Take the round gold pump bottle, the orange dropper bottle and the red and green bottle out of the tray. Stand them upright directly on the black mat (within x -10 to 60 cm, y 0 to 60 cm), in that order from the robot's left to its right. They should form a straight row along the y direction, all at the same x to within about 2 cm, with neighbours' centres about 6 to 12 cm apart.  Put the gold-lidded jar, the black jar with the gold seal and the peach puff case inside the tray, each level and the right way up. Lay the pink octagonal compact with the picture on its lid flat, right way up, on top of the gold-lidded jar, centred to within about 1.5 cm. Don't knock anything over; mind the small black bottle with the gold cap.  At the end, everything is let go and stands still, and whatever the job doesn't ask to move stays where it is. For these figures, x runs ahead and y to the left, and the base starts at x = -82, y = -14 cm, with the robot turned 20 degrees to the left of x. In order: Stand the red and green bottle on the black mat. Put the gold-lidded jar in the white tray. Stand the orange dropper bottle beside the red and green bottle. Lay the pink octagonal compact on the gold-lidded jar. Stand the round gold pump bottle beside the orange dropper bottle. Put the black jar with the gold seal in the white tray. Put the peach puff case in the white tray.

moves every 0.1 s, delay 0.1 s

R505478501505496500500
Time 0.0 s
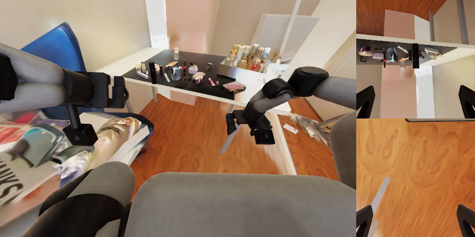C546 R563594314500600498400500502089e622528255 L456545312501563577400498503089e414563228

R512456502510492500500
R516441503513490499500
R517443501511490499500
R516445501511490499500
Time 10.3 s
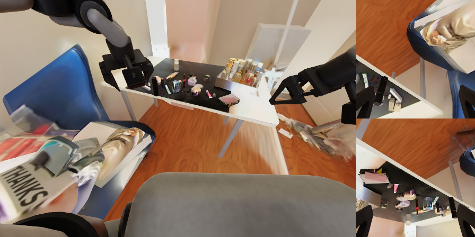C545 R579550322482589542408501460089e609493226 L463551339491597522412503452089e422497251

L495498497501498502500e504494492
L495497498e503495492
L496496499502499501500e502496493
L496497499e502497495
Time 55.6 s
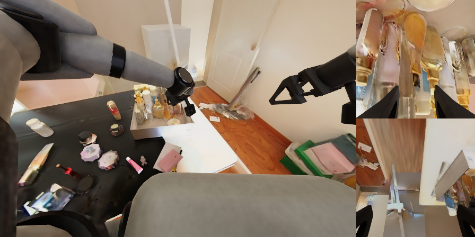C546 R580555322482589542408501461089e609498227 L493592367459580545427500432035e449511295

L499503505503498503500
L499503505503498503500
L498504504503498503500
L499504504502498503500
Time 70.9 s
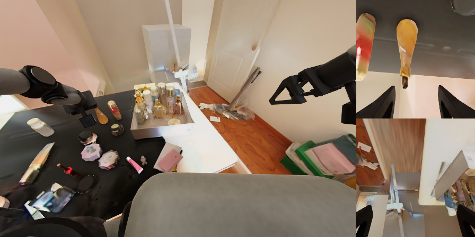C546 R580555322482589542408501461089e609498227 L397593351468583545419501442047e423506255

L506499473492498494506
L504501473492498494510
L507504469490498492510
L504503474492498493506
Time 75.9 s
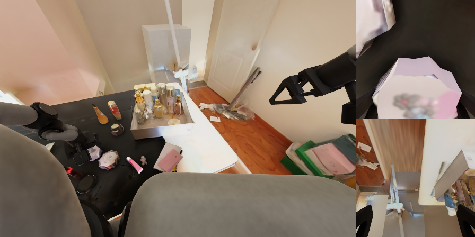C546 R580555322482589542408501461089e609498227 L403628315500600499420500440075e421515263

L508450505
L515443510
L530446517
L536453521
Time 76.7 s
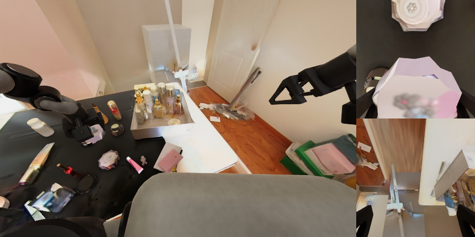C546 R580555322482589542408501461089e609498227 L415602323500600501420501440075e423506254

L501499498
L501499498
L500499498
L500499498
L500499498
L500499498
L501499498
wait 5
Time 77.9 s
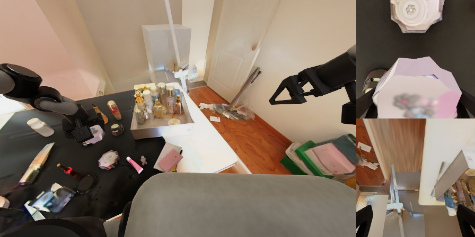C546 R580555322482589542408501461089e609498227 L415602322500600501420501440075e423506254

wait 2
L512493507
L524487513
L532482520
L523486517
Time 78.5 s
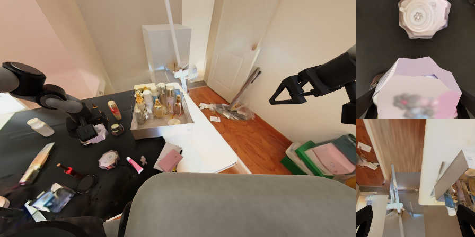C546 R580555322482589542408501461089e609498227 L420601323500600498421499439075e424505254

L523488518
L527490520
L535488524
L525490518
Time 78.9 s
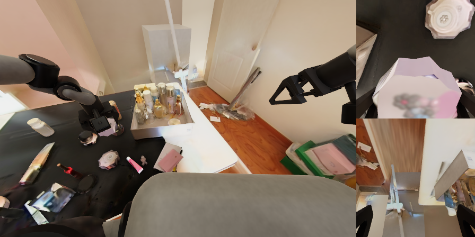C546 R580555322482589542408501461089e609498227 L432597330500600499421500439075e425504257

L523493516
L527494519
L537492524
L527494517
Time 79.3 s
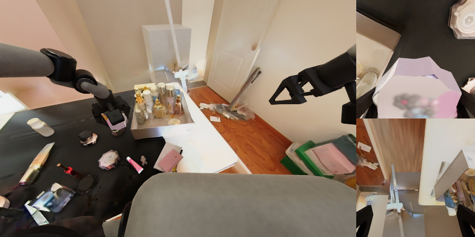C546 R580555322482589542408501461089e609498227 L440595335500600499421500439075e427503261

L524497515
L527498517
L536498522500500499500
L527499514
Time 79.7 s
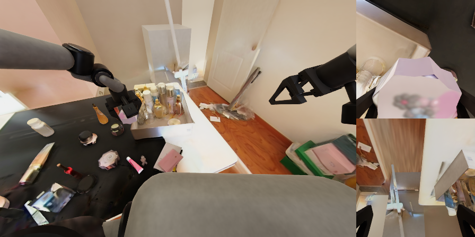C546 R580555322482589542408501460089e609498227 L450593342500600501421500439075e430503267

L524502513
L526502517
L536502520
L525501514
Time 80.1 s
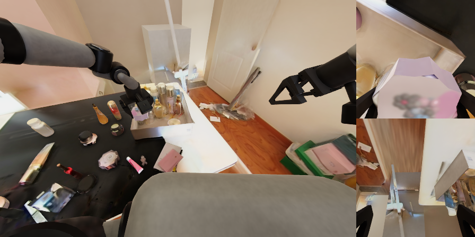C546 R580555322482589542408501460089e609498227 L462594347500600500420500440075e433504274

L523503514
L526504517
L535505519
L527504512
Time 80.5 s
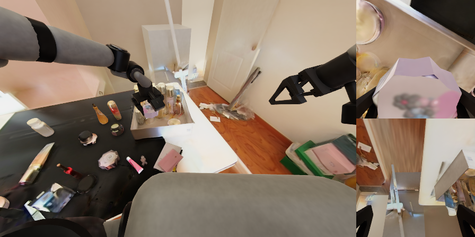C546 R580555322482589542408501460089e609498227 L472596352500600500420500440075e437505280

L524507511
L527509512500498500500
L536511513
L528508508
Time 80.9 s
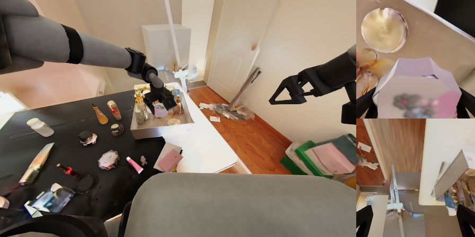C546 R580555322482589542408501460089e609498227 L483599356500600500420500439075e442508287

L523513503
L523519501
L529523499
L524526497
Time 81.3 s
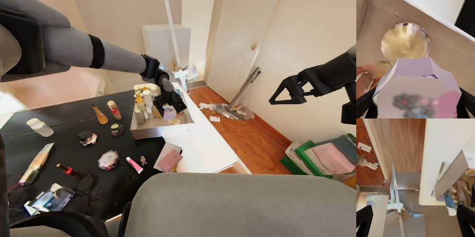C546 R580555322482589542408501461089e609498227 L492604357500600500421500438075e446511292

L515529495
L507526496
L504519499
L503509502
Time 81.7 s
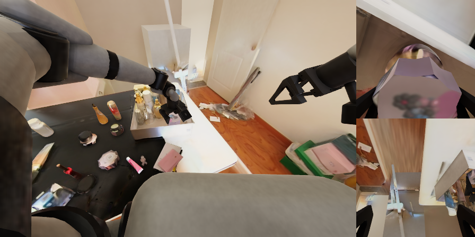C546 R580555322482589542408501461089e609498227 L497615355500600499421499439075e448515296

L502504503
L500501504501499500514
L500501504501499500512
L500500504501499500508
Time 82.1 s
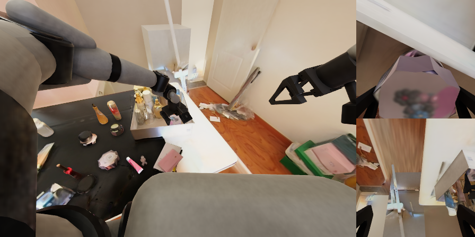C546 R580555322482589542408501461089e609498227 L497616354500600499420499440082e449517297

L500500503
L500500503
L500500503
L500492503
L500484503
L501475502
L500468503
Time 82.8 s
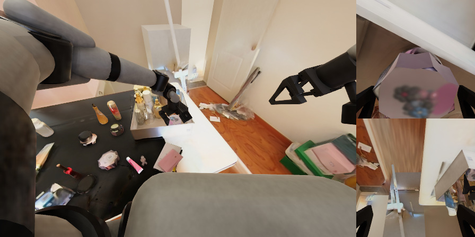C546 R580555322482589542408501461089e609498227 L497614355500600499421499439087e448515296

L500463504507500504495
L496460504512500509495
L493462504515500512490
L487466506516499513490
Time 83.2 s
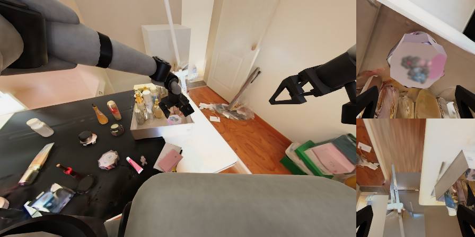C546 R580555322482589542408501461089e609498227 L496601356493599509421500438080e448507291

L482474508516499513490
L481478511516500512490
L480486515515500512490
L483493516513500510490
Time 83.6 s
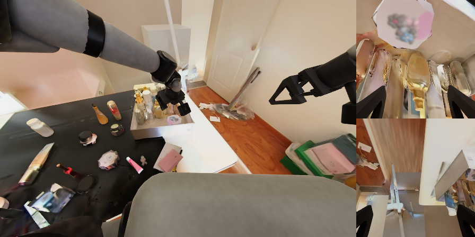C546 R580555322482589542408501461089e609498227 L488593359475592529422499437063e450500286

L490497512510500507490
L495500509507501505490
L496501509506501504490
L495502509505501504493
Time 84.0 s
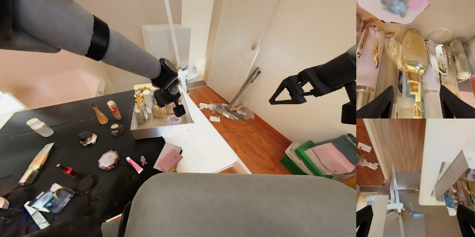C546 R580555322482589542408501461089e609498227 L483593364466585541423499436045e452499286

L496502508504501503500
L497501507504500502500
L496501507504500502500
L497502506503500502500
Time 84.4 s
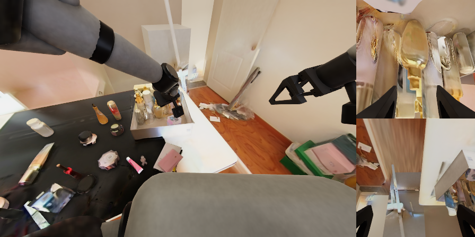C546 R580555322482589542408501461089e609498227 L481593366463581545423500437042e453499287

L497502506503500502500
L497501507503500502500
L498501505
L500500503
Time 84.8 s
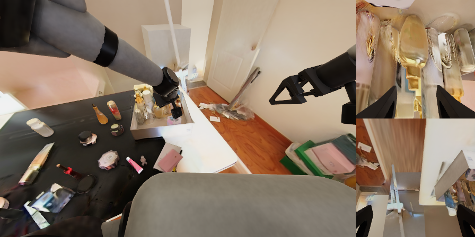C546 R580555322482589542408501461089e609498227 L480594367461579547423499436042e454500288

L501499502
L500499502
L501499502
L501499502
L501499502
L501499502
L501499502
L500499502
hold
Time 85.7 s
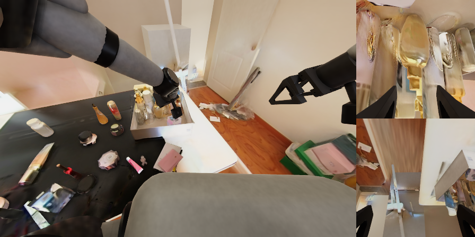C546 R580555322482589542408501461089e609498227 L480594368461579547423500436042e454500288

hold
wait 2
L496505507
L491511514
L487517517
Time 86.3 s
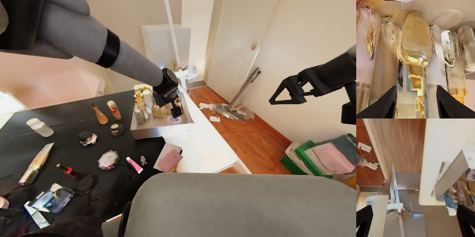C546 R580555322482589542408501461089e609498227 L478595370460578548423500436042e454502289

L487519516
L490516512
L492512509
L498506505
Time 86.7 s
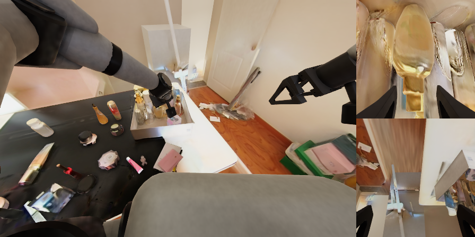C546 R580555322482589542408501461089e609498227 L473602376460578548423500436042e454507293

L500502502
L503499501500501500495
L503499501500500500495
L502499500500500500490
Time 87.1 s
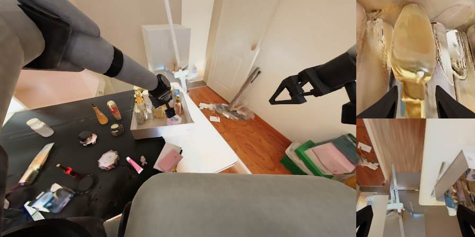C546 R580555322482589542408501461089e609498227 L472603377460578548423500436038e454508294

L501499500500500499490
L500499499500500499490
L501498500500500500490
L501499500500500500495
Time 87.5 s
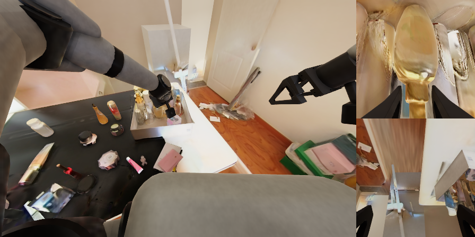C546 R580555322482589542408501461089e609498227 L472603377460578548423500436031e454508294

L501499499499500500495
L502492498499500500495
L504485497500500500505
L506481497
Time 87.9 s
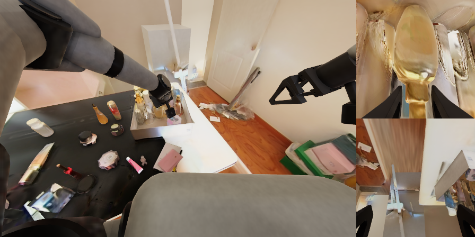C546 R580555322482589542408501461089e609498227 L473603377460578548423499437031e454508294

L504475499
L501474500
L500474500
L501475499
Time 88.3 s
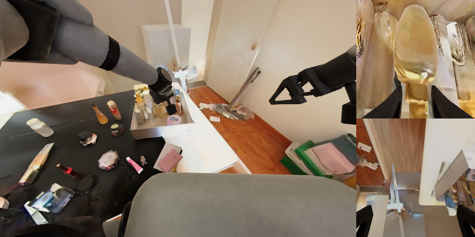C546 R580555322482589542408501461089e609498227 L474596376460578548422499437031e454504291

L501474500
L501482499
L500490500
L501495498
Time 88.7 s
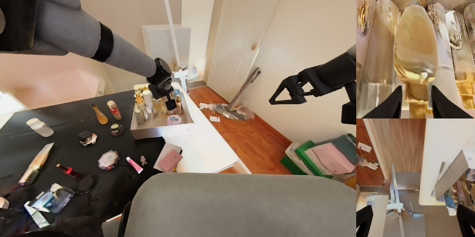C546 R580555322482589542408501461089e609498227 L474590377460578548422500437031e453501289

L501496498
L501496499
L500495499
L501495499
L500495499
L501495499
L501495499
L500495499
L501495499
L501495499
L501495499
L501495499
L501495499
L501495500
L500497500
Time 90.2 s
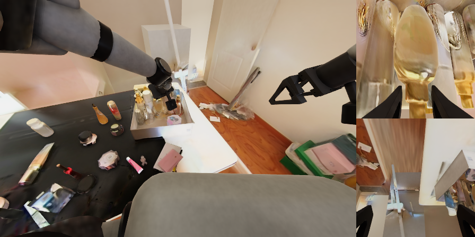C546 R580555322482589542408501461089e609498227 L474590376460578548423500437031e453501288

hold
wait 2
L504491491
L509484481
L505479473
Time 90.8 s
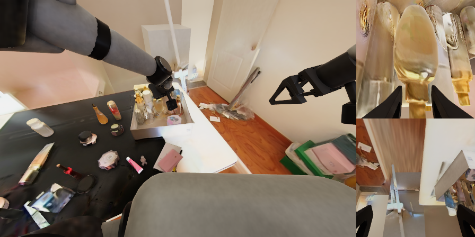C546 R580555322482589542408501461089e609498227 L475588374461579547422499437031e453499286

L497479471
L492483473
L483484478
L476485479
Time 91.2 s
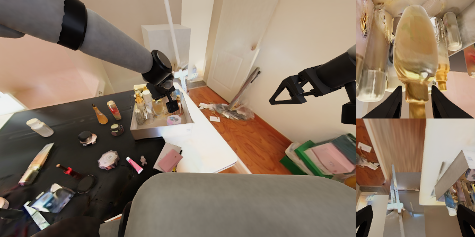C546 R580555322482589542408501461089e609498227 L476582363461579548422500437031e450493277

L471486479
L469487483
L468488488
L465488490
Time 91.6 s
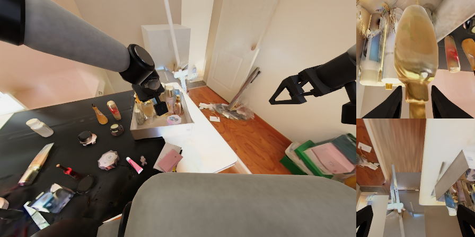C546 R580555322482589542408501461089e609498227 L464577354460579546423498436031e444490265

L477492494e483504480
L477493495e482507482
L471494494
L461497491
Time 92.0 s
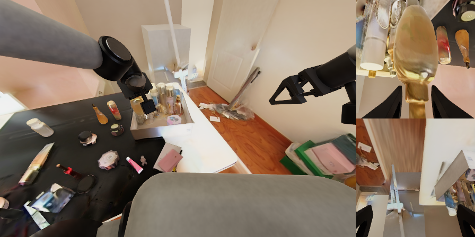C546 R580555322482589542408501461089e609498227 L452574351461579548422499437031e437492256

L473497495
L473491500
L469492499e486510483
L458493496e483513480
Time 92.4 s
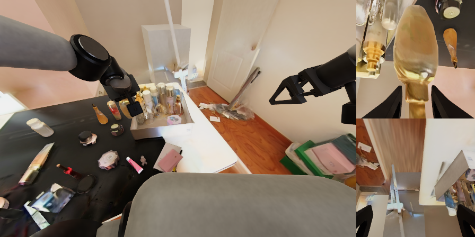C546 R580555322482589542408501461089e609498227 L442572349461579548421499438031e433494249

L468497497
L470502496
L469500498
L458499498
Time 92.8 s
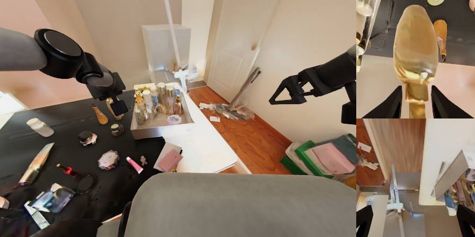C546 R580555322482589542408501461089e609498227 L432571348461578548422499437031e430497244

L469500498
L473502498e492507496
L469503499500500500500e492508497
L457503498
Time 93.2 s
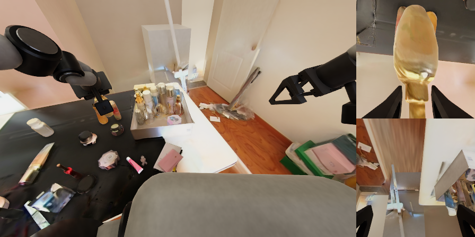C546 R580555322482589542408501461089e609498227 L418570348461578549422500437031e427499241

L469504497
L474503501
L470504503
L459504504
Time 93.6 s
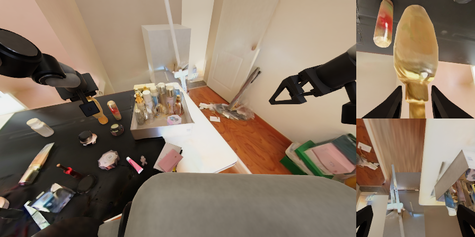C546 R580555322482589542408501461089e609498227 L405571348460578548423500436031e426501242

L473506501
L477509504
L474511507
L463510509500499501500
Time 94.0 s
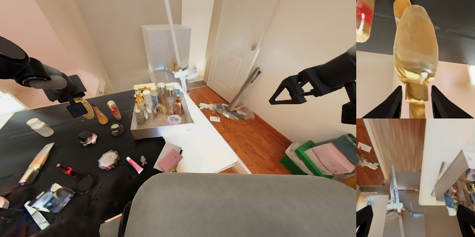C546 R580555322482589542408501461089e609498227 L396574349460578548423500436031e425501245

L476511504
L481516507
L480519512
L471522514
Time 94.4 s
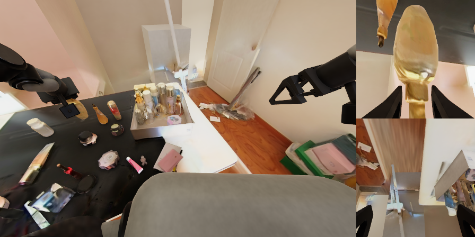C546 R580555322482589542408501461089e609498227 L384578353460578548424501435031e425503253

L480519507
L486522509
L486525514
L482529518
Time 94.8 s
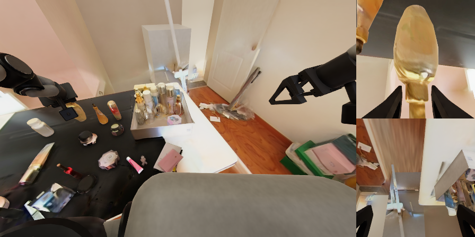C546 R580555322482589542408501460089e609498227 L377585356460578547424500435031e425507260

L490525509
L495527507
L495530509
L495524508
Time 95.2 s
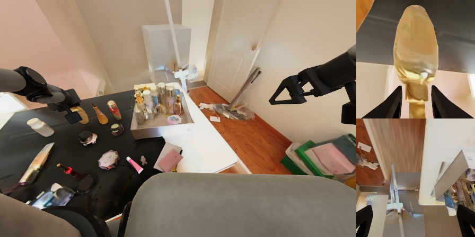C546 R580555322482589542408501461089e609498227 L372596361459578548424501435031e425513270

L500523501
L500517500
L497508502
L498505501
